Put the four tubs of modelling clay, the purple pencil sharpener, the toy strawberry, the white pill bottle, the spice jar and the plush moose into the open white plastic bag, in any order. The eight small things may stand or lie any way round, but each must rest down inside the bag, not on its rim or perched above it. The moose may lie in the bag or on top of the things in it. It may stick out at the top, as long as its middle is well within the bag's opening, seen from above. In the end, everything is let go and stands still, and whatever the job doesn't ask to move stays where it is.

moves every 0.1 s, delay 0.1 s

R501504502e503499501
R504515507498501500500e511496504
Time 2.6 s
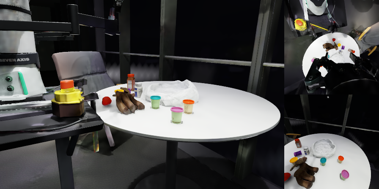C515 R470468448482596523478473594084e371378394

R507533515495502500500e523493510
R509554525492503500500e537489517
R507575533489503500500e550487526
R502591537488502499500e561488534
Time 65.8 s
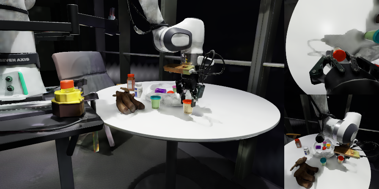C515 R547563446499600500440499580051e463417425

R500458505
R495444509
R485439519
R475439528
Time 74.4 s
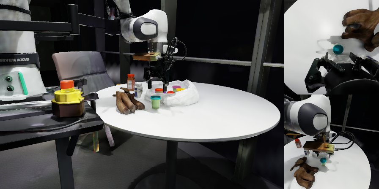C515 R513552463500600498428502569084e447398432

R495498497
R494498499
R494498499
R494497499
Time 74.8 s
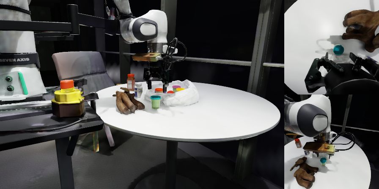C515 R513553463501600499427501569084e447398431

R495497499
R497496498
R498496499
R499497500
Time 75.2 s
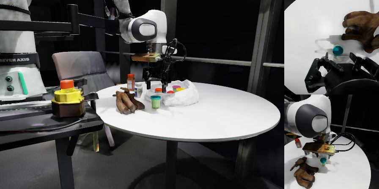C515 R512552462500600500426500568084e447398430

R499498500
hold
hold
hold
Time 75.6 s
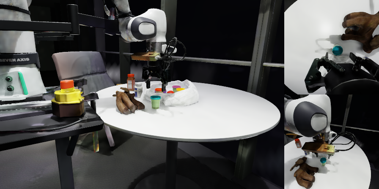C515 R512552462501600500426500568084e447398430

hold
R502514500
R503527501499501501500
R503534501
R505539502
R507532502500501500494
R509523502499501499494
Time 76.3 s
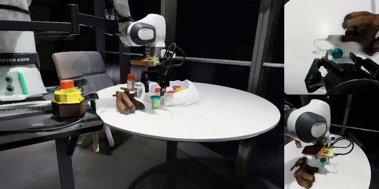C515 R510558462499600500426499567084e450400431

R510515501499501499490
R510510501499501499495
R509508501499501499490
R508508501499501499494
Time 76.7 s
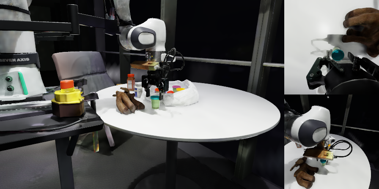C515 R510561462499600500426499567072e452403431

R507509500499501499489
R506509500499501499494
R504508501499501499460
R502506502500501500460
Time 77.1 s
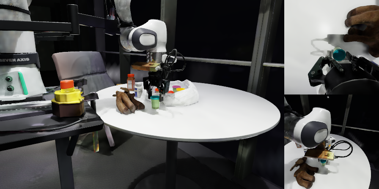C515 R512563462500600500426500568058e453405432

R501503502500501500460
R500501501500500500460
R499486500500500500460
R499470500500500500460
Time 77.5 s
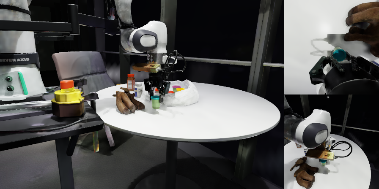C515 R513563463500600500426500568051e453405433

R499448500500498501490
R497429500500496501490
R497425506499490502490
R496428511500485502490
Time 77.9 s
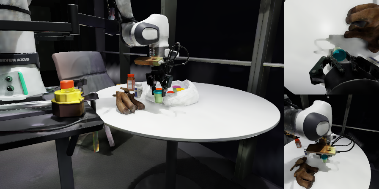C515 R517551464502600500425502566051e448400431

R498447519500481502490
R502465524500480503490
R509484530500479503490
R514495533500480503490
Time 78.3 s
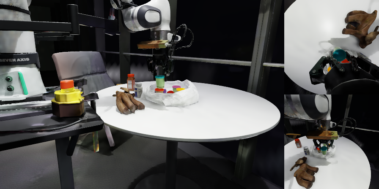C515 R518538472502600500415502552051e443394430

R516502533500481503490
R512504524499486503490
R511507520499488503490
R509508517499489503490
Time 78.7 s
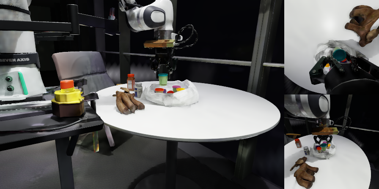C515 R523540480502600500408502539051e446398432

R507507517500489503490
R506506516500490502490
R504504514500491502490
R503502512500493502490
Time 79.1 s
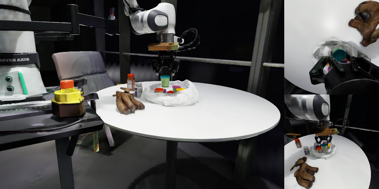C515 R526543484502600500405502531051e450402434

R502501510500493503490
R501500509500494503490
R501500509500494503490
R500500508500494502490
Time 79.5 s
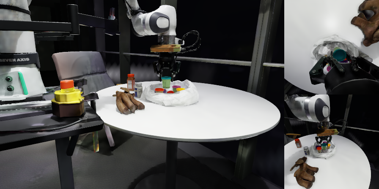C515 R527544487502600500404502527051e451404435

R499499506500495502490
R497497504500496502490
R496496503500497503490
R496495502500497503490
